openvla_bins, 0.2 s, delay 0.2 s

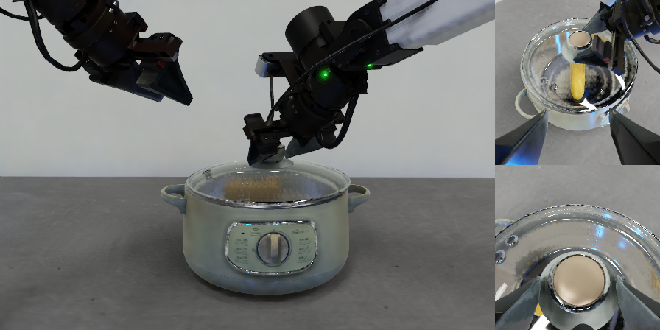R 35 -13 707, -42 52 74, 82 -13 55, 63. L -91 -81 570, 53 50 69, 72 16 -67, 51. Camera 334, 0 -97 -24

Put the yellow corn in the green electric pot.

132 121 121 130 129 126 186 128 128 128 128 128 128 152
